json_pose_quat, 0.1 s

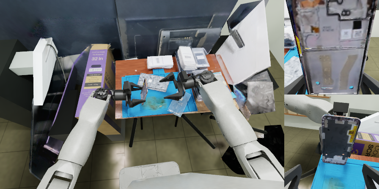R 502 -96 198, -7 99 -15, 99 8 7, 89. L 509 11 149, -2 -99 -15, -100 2 -1, 74. Base. Head -7 62. Camera 167 54 808, 46 -5 -89, -12 -99 0
{"right": {"position": [0.502, -0.096, 0.198], "rotation": [0.461, -0.495, -0.573, -0.463], "gripper": 0.089}, "left": {"position": [0.509, 0.011, 0.149], "rotation": [0.465, 0.529, -0.543, 0.458], "gripper": 0.074}, "base": [0.000, 0.000, 0.000], "head": [-0.122, 1.087]}

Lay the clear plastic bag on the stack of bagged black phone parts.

{"right": {"position": [0.501, -0.121, 0.186], "rotation": [0.404, -0.490, -0.648, -0.421], "gripper": 0.090}, "left": {"position": [0.514, 0.021, 0.138], "rotation": [0.414, 0.552, -0.601, 0.404], "gripper": 0.070}, "base": [0.000, 0.000, 0.001]}
